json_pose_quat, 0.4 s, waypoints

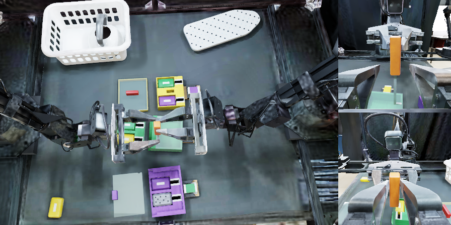R -80 2 196, 0 100 -1, 100 0 0, 16. L -79 18 157, 0 -100 4, -100 0 2, 49. Camera -279 -7 831, 34 -2 -94, -6 -100 0
{"right": {"position": [-0.080, 0.002, 0.196], "rotation": [0.500, -0.502, -0.501, -0.498], "gripper": 0.016}, "left": {"position": [-0.079, 0.018, 0.157], "rotation": [0.515, 0.494, -0.485, 0.505], "gripper": 0.049}}

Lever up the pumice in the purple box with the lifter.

{"right": {"rotation": [0.499, -0.502, -0.501, -0.498], "gripper": 0.000}, "left": {"position": [-0.079, 0.014, 0.156], "rotation": [0.514, 0.492, -0.487, 0.507], "gripper": 0.051}}
